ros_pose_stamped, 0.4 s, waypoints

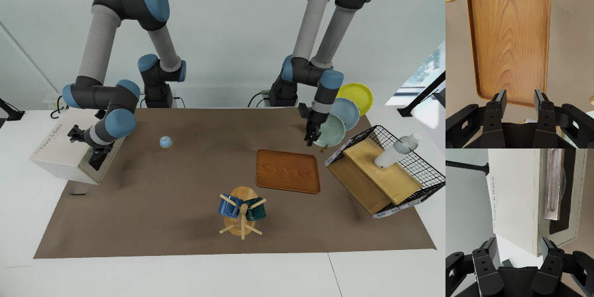R 589 -532 276, -17 -77 -61, 13 60 -79, 60. L 501 380 157, 32 -5 -95, -93 15 -32, 38. Camera 1036 -45 901, -56 3 -83, 4 100 2
right_pose: {position: {x: 0.5891, y: -0.5323, z: 0.2759}, orientation: {x: -0.094, y: -0.893, z: 0.438, w: 0.048}}
right_gripper: {position: 0.0602}
left_pose: {position: {x: 0.5009, y: 0.3805, z: 0.1569}, orientation: {x: -0.639, y: 0.752, z: -0.124, w: 0.106}}
left_gripper: {position: 0.0376}

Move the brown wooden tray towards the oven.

right_pose: {position: {x: 0.4777, y: -0.5534, z: 0.2533}, orientation: {x: -0.100, y: -0.961, z: 0.257, w: 0.028}}
right_gripper: {position: 0.0600}
left_pose: {position: {x: 0.5009, y: 0.3806, z: 0.1569}, orientation: {x: -0.639, y: 0.752, z: -0.124, w: 0.107}}
